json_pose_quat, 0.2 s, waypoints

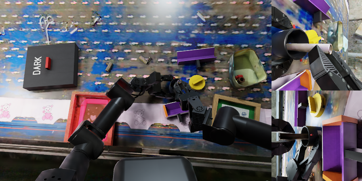R 455 -127 112, 75 21 -63, -27 96 1, 18. L 472 -126 15, 10 -88 -46, -99 -11 0, 72. Camera 153 -3 1015, 28 9 -95, 4 -100 -8
{"right": {"position": [0.455, -0.127, 0.112], "rotation": [0.427, -0.119, 0.894, 0.062], "gripper": 0.018}, "left": {"position": [0.472, -0.126, 0.015], "rotation": [0.345, 0.636, -0.570, 0.389], "gripper": 0.072}}

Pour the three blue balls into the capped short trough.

{"right": {"position": [0.468, -0.138, 0.106], "rotation": [0.420, -0.117, 0.899, 0.053], "gripper": 0.000}, "left": {"gripper": 0.031}}
